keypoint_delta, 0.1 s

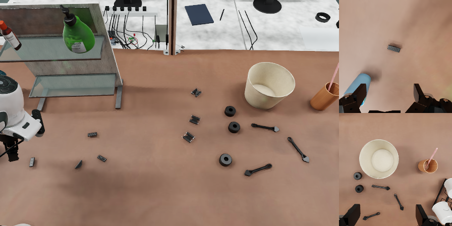R 546 399 545, 1 100 8, 100 0 -5, 89. L -555 713 291, -42 90 -11, 43 9 -90, 80. Camera 887, 0 85 53, 100 -1 0

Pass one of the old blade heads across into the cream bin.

L497551503478491500501499501
